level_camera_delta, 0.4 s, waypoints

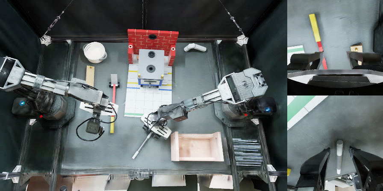R 44 948 122, -17 96 -22, 80 1 -60, 37. L -186 835 215, -17 99 3, -97 -17 16, 45. Camera 965, 1 95 33, 100 -1 0

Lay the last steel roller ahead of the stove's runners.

R503502500500499500501 L503496501500499499501
